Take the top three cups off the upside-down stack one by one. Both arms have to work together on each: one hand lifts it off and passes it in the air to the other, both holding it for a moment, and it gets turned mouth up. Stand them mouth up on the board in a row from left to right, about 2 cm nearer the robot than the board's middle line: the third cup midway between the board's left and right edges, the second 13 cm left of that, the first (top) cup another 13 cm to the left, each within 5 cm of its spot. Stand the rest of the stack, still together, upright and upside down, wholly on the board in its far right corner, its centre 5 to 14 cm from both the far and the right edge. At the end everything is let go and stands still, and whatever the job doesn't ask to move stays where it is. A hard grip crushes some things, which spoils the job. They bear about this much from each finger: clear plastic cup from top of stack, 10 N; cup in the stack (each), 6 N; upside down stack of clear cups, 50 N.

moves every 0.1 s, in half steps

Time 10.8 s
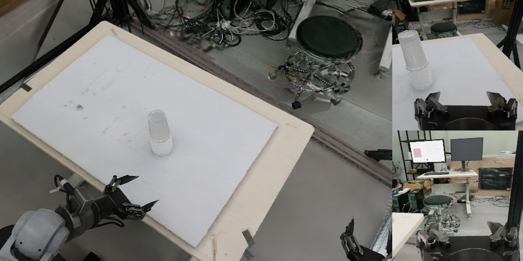C558 R615719316538527588592500460088e535716173 L470721338560557556566504425088e388675215

L498502511500498500500
L496504519502494500500
L492506541502488498500
L489510555501484496500e491518535
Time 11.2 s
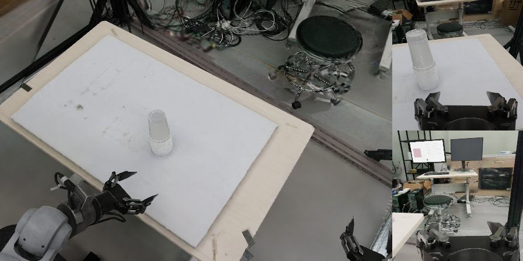C558 R615719316538527588592500460088e535716173 L468722344557556560571504429088e389679217

L490510566503480495500e489520543
L490516566503480497500
L492514567503482495500
L490512570503482495500
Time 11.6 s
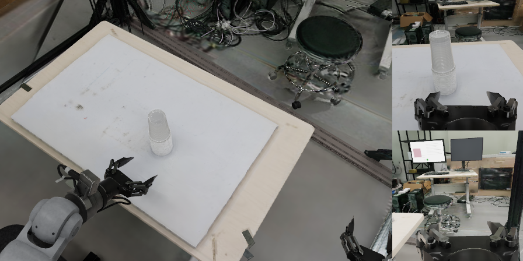C558 R615719316538527588592500460088e535716173 L466724358549553569580504440088e390685225

L492512565503482495500e501528545
L496512556503484495500e493516544
L498512539502490498500
L504512530502494498500
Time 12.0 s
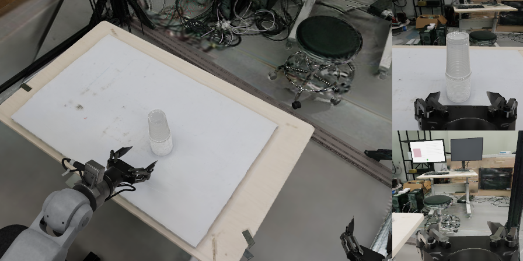C558 R615719316538527588592500460088e535716173 L465726368543551575586503449088e390690232

L506512527e487500535
L507510525500498500500e478490540
L506510519
L507508513500498500500
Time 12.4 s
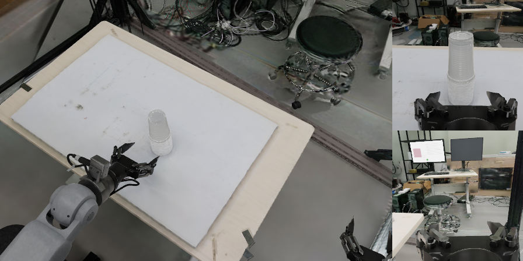C558 R615719316538527588592500460088e535716173 L466728373542551575587503450088e388690238

L502506510
L504506509e477480525
L504508509e470474531
L506512507
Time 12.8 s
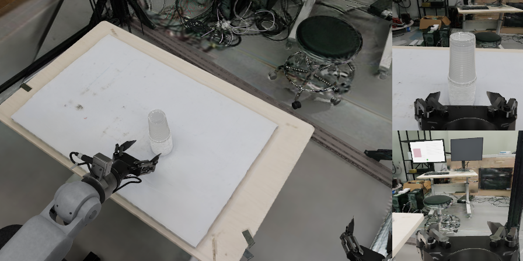C558 R615719316538527588592500460088e535716173 L467729375541550576587503451088e385688243

L504512507
L503504505e484486520
Le483482516
L500504498
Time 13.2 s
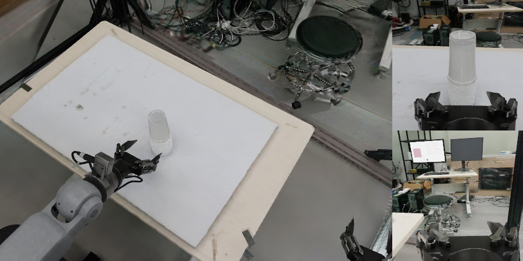C558 R615719316538527588592500460088e535716173 L467730376541550576587503451088e383686245

hold
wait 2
L504506507
L507512515
L517518529
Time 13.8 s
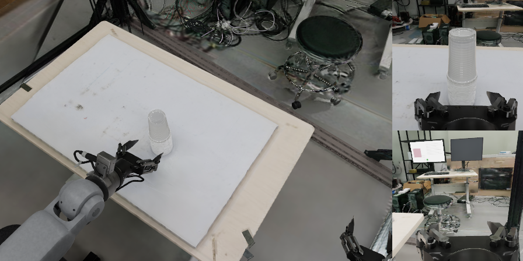C558 R615719316538527588592500460088e535716173 L468732378541551576587503451088e383687248

L521524540e500508557
L525528548e502508565
L527530547
L523526540
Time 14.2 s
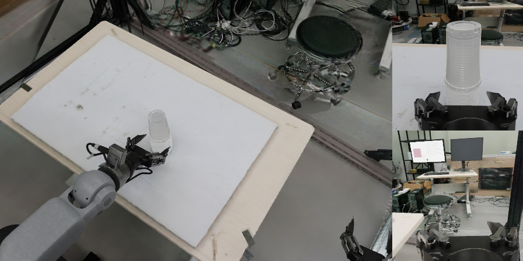C558 R615719316538527588592500460088e535716173 L473738386541551576587503451088e385690259

L520520537
L512512526500500500474e503500534
L508504517502500500474e495492526
L504502507502500500482
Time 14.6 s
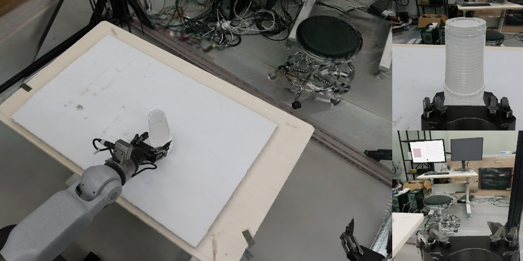C558 R615719316538527588592500460088e535716173 L475740391542550576587503451068e386691264

L502502502500500500495
L500502500498500500495
L500502500498500500495
L500492500500500500505
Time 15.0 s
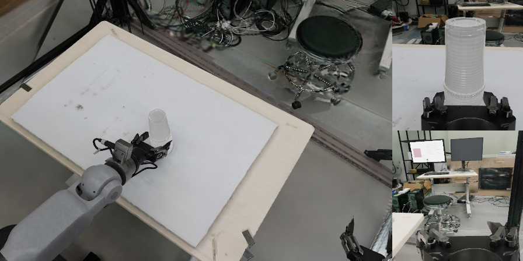C558 R615719316538527588592500460088e535716173 L475740391542550576587503451068e386690265

L500482500
L500462500
L502444502e481476514
L503448503e478470519
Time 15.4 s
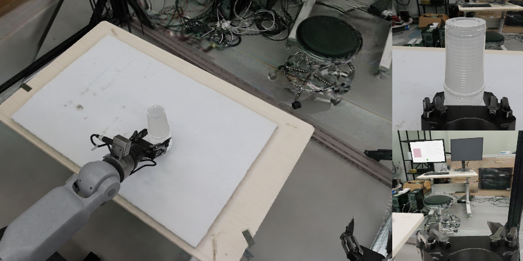C558 R615719316538527588592500460088e535716173 L475734390541551576587502451068e384688266

L502462502
L502480500
L502488502
L500492502
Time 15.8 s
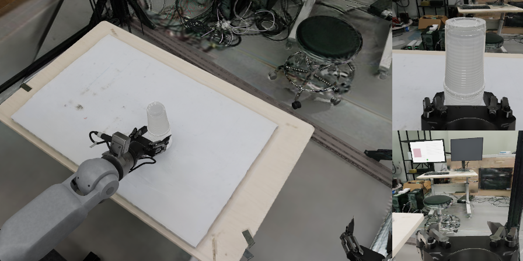C558 R615719316538527588592500460088e535716173 L475731390541551576587503451068e383686267

L500492502
L500492502
L502496500
hold
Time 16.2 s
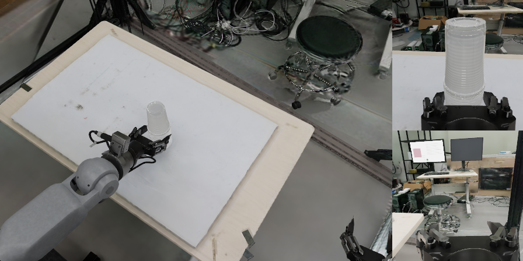C558 R615719316538527588592500460088e535716172 L475730391542550576587503451068e383686267

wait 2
L509500502
L517502504500502500500
Re536492478 L541502508500508500500e501492543
Re547488471 L554506513500510500500e504490556
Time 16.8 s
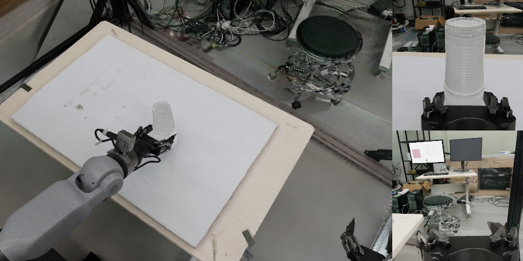C558 R615719316539526588592500460088e538715171 L481730391544550574585503448068e383686272

L563506517500510500500
L567508516500510500500
Re538488477 L567506516500512500500
Re547486473 L569506516500512500500e523502558
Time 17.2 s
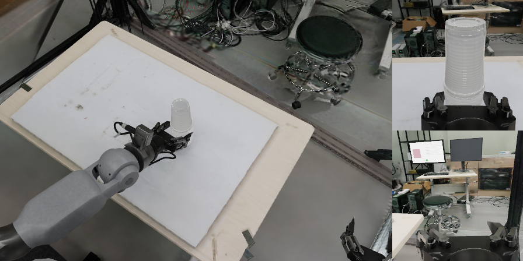C558 R615719316539526588592500460088e542714168 L494732394550550571581502441068e388688282

L567506518500510500500e525500560
L567506518500512500500
L567506516500512500500
Re535488484 L567506516500510500500
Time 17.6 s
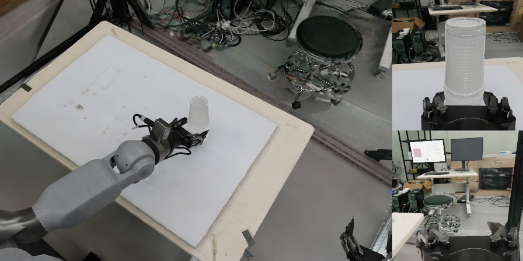C558 R615719316538527588592500460088e544713167 L507733397555551566576503435068e394689292

Re535488484 L571506515500510500500
L569506518500510500500e538502551
R493498508 L569506518500512498500e536496552
R487496515500496500500 L565506519502512500500
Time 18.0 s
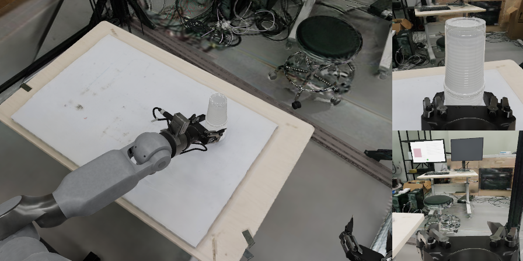C558 R614719317538527589592500461088e548712166 L521734400560550562571502429068e402691301

R474496530502492500500e530498508 L567506518500510500500
R466494540502490500500 L571506515500510500500
R459496548500488500500 L569504518500510500500e546498543
R458494550500486500500 L567506516500512500500e544494544
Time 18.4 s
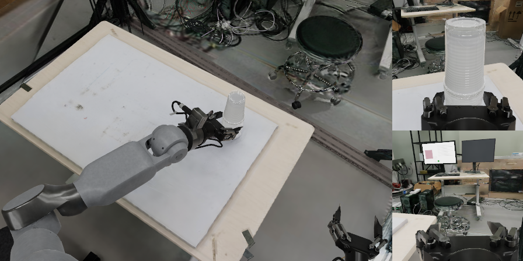C558 R606717326530525592595500469088e552713170 L535735403565551557565502424068e412693308

R458496550502486500500 L556510514500510500500
R458496550502488500500 L546516513500506500500
R456496550500488500500 L526522507
R456496550500486500500e537500531 L513522505
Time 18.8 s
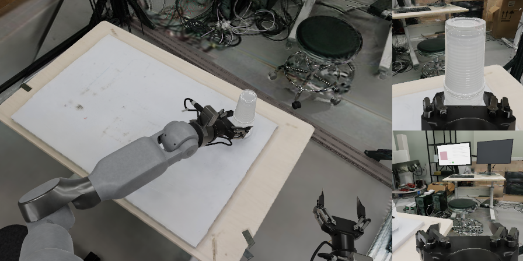C558 R596715337521524595598500478088e555715178 L542738405567550555562503422068e418693312

R457496548500486500500e539498530 L505518503e501490512
R459498548500488500500 L504510501e497486513
R459498548502488500500 L498504502500502502521
R458498550502488500500 L500502500500502500521
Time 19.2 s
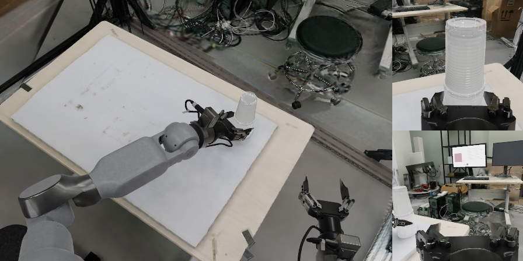C558 R586713348512522597599500488088e560716186 L543740405567550554561502421079e418692313

R460500550500488500500 L493496495500500500515
R459498548500488500500e539494539 L485490489
R461500547500488500500e543490538 L468476476
R461500547500488498500 L458464466
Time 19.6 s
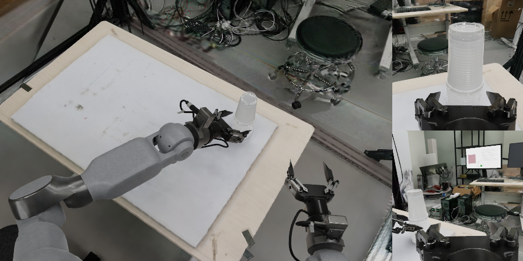C558 R577711359502521598600500498088e564715194 L538736402567550554562502421087e413690312

R479504527500494498500 L472476475
R481504525500494500500 L479468478499500494500e463472498
R473504535498490500500 L470454476494500491500e452464494
R480500529500492500500e532488526 L474464483497500495500
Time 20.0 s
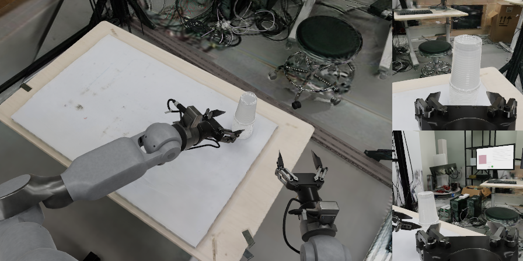C558 R570710366495520598600500505088e566715201 L532728398569549554562498422087e404684310

R483504526500494500500e533486521 L485456489495498487500
R480508529498494498500 L484442491489496480500
R478504529500494500500 L483442498492496481500
R478504529500494500500 L485440497491496479500
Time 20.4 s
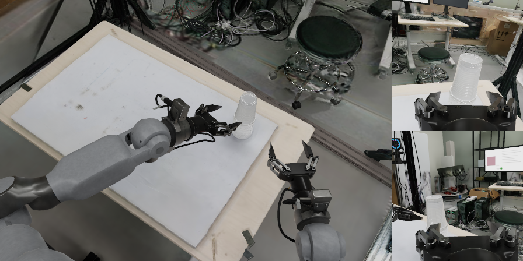C558 R564709373490519598599500511088e569713208 L529717396573543553563485424087e398681307

R478508531498492498500e530484533 L486438493487496476500
R480502531500492500500e533482530 L485438499491496479500
R486504530500494498500 L485438499491496479500
R480510531498494498500 L485436495489496476500
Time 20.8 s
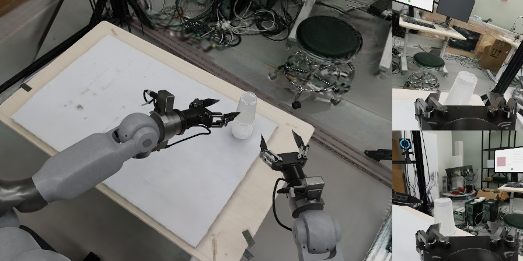C558 R557708380483519597598499517088e572711215 L526704396578534552562468428087e394679304

R480504529500494500500 L485440499491496477500
R482506530500494500500e523482530 L485440497489496480500
R480510533498494500500e526478533 L483434498489496476500
R484508528498496498500 L484438499491496479500
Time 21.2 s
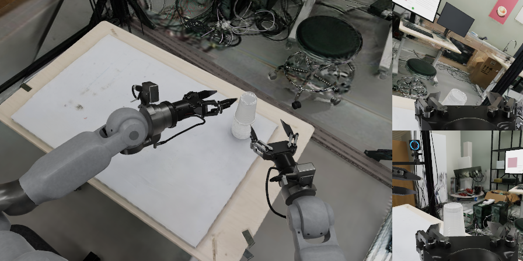C558 R550706387477518596597499523088e574708223 L523691395582525552557452433087e390678301

R486512521 L485452499492496483500
R489514517498500500500 L489458498493496485500
R495514513e517486515 L491466498493498487500
R500512510e525484511 L494472499496498489500
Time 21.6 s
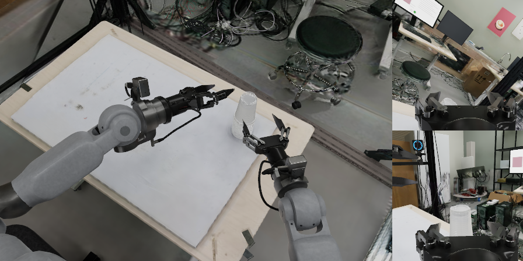C558 R545706391475518595597499525088e574707227 L521682395583519553553443437087e389677299

R504514507 L494478499496498493500
R507514505500502498500 L496484499497498495500
R507512503 L496488499497500495500
R507514503e521486504 L498490498
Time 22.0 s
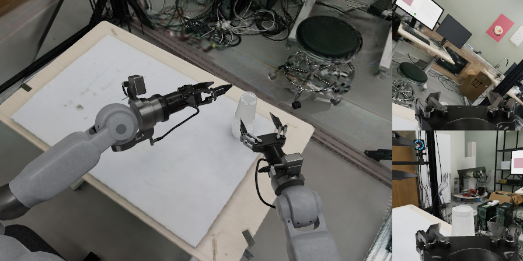C558 R544707393475518595597499526088e575705229 L520679395583517553551440439087e388678298

R507512503e526484505 L498490500497500497500
R513514501 L498490500497498495500e503510493
R513514501 L498490498e502512491
R513514501 L498494498
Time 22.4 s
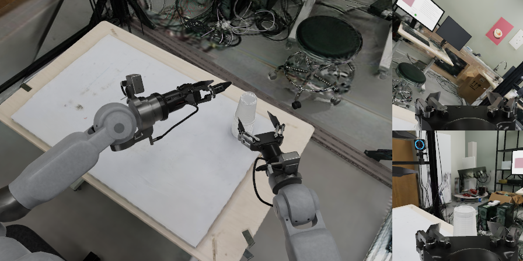C558 R542707394475518595597498526088e577704230 L520676395583515553550438440087e388679298

R512512499
R514512497e518490498
R516512497e518490498
R518512496
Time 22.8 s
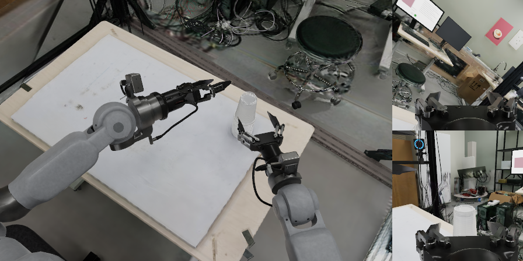C558 R543707394475518595597498525088e578703231 L520676395583515553550437440087e388679297

R512508497
R508506498
R504506499
hold
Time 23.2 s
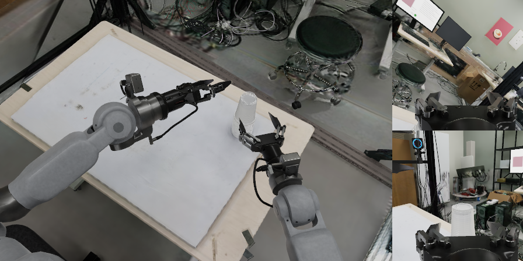C558 R544708394476518595597499525088e578703231 L520676395583515553550437440087e388679297

hold
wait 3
R497502507
R495502515
R488504531
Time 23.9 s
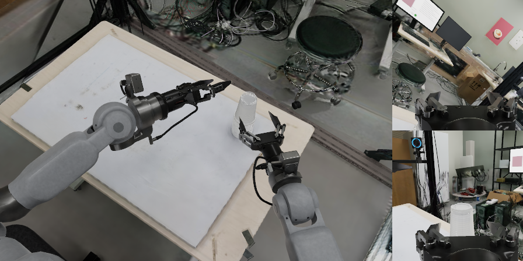C558 R544709396477518595597499524088e578702233 L520676395583515553550437440087e388679297

R485506544e496480546
R486510550e497474552
R491512551
R489512543
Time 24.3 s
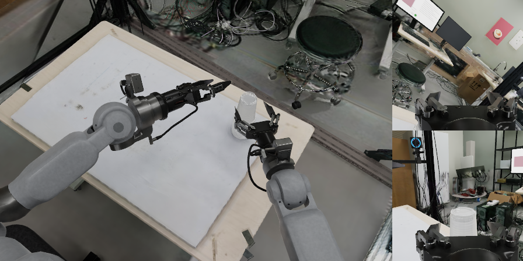C558 R541710406476518595597499524088e576698242 L520676395583515553550437440087e388679297

R489512535
R494508522498500500465e504480526
R497504513498500500465e514478517
R499500506500498498475
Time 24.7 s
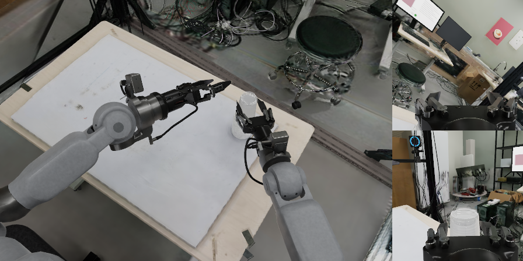C558 R540711410476519595597499524057e576695247 L520676395583515553550437440087e388679297

R500502502500498498493
hold
hold
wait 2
R500492498
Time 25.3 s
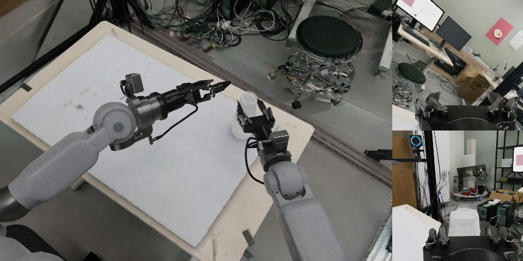C558 R540711410476519595597499525055e577694247 L520676395583515553550437440087e388679297

R500482498
R498446500
R497414503
R497388503
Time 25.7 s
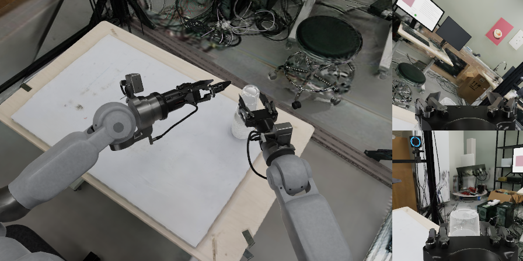C558 R540701410476520595597499525055e579692248 L520676395583515553550437440087e388679297

R496384501e532462514
R496402501e530462514
R494424499
R493466497496506540500
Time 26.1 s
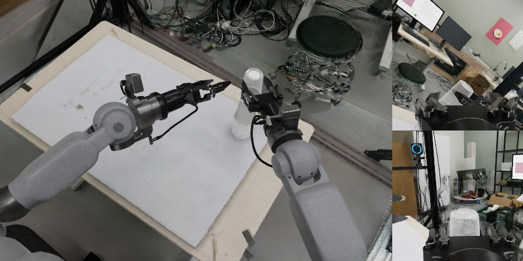C558 R540685410476520595597499525055e584686250 L520676395583515553550437440087e388679297

R498484500492514577500
R493506497488514595500e444552486
R498504498489512599500e446544487
R504502501488512597500
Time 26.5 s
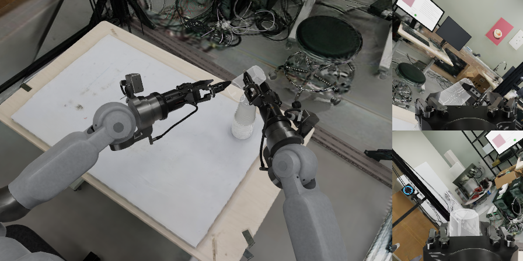C558 R540684410475509596573567513055e572696248 L520676395583515553550437440087e388679297

R500504500487510599500
R500502500487506601500e477518491
R504504499489506599500e498506492
R504508499486504597500
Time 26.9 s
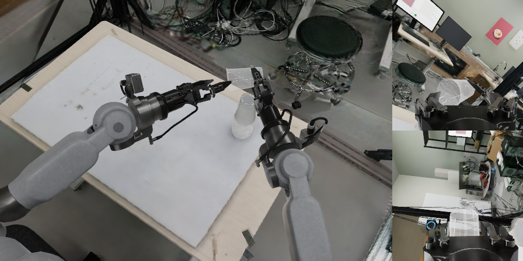C558 R540684410476500597515599504055e566701246 L520676395583515553550437440087e388679297

R498508498486500597500
R500504500489500590500e501502496
R500502500490498584500e503500497
R500504500493498544500
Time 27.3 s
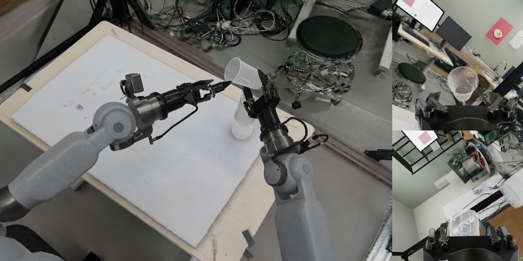C558 R538685410478492597446584494055e565702245 L520676395583515553550437440087e388679297

R502502502498500509500
hold
hold
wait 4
L509502504
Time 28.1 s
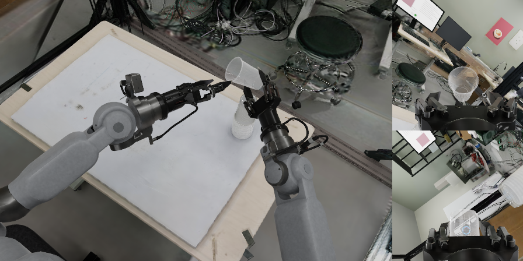C558 R539686410478493597445583494055e565702245 L520676395583515553550437440087e389679298

L516502509500500498500
L529500520
Re520490500 L541502528
Re525490501 L548502531
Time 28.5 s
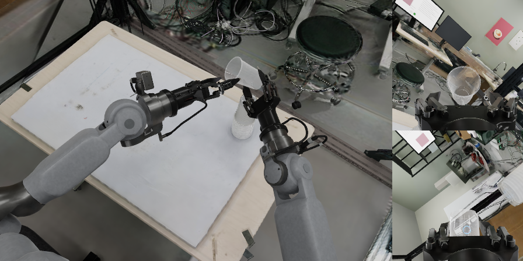C558 R538686410478493597444583494055e566701246 L527678399583515553549437440087e395683302

L548502533
L541500530
L534500525
L522500516500498500476
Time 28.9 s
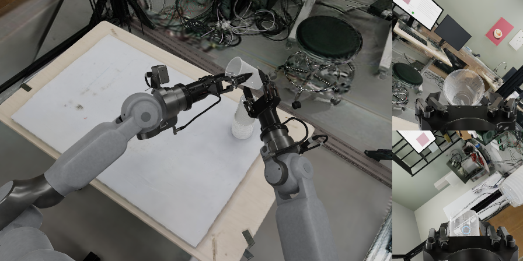C558 R538686410478493597445583494055e567700246 L534679404583515553549437440084e403686307

L512500510500498500476
L505496505502500500484
L501496504
L499496504
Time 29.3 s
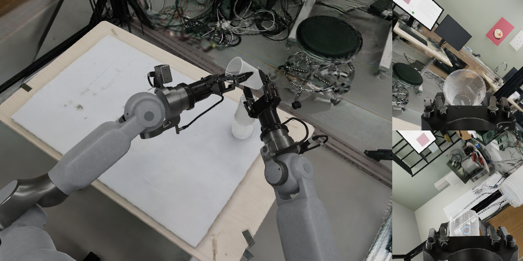C558 R539686410478493597445583494055e568700246 L536679404583515553549437440065e404687308

L498496502
L498496502
L500494502
L497494503
L494492501
R501500496500500502533 L490490500
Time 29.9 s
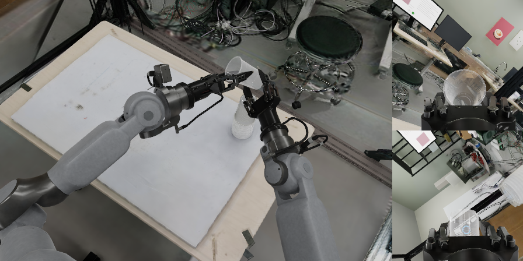C558 R538685410478492597444583494060e568700245 L535678405583515553549437440065e404687308

R503502493500500502533e511500494 L490490500
R506504480501502496523e519502482 L487496507498498502500
R506502472502502491506 L486500511
R505500464504500479500 L471498527497496507500e484472512
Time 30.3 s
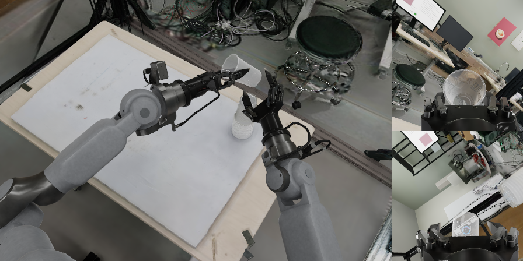C558 R540686406478492597449586495087e572700242 L532678407582517554551437442065e402685308

R506504460503500467500 L457502540496492511500e481464516
R503500475506502452500 L447508538497492515500
R496498491507500439500 L445518528495492513500
R494492499510498432500 L438520528495492513500
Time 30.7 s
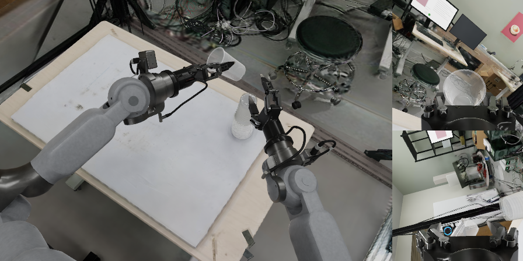C558 R541687401477497597486599499087e581696239 L522680413577526558560441446065e398678310

R500494500510500430500 L437528520495492513500
R498498500508498431500e554444515 L435528520494490511500
R496496501510496430500e551440518 L436530518494492511500e462452494
R500496500510496432500 L436528518495494513500e460444496
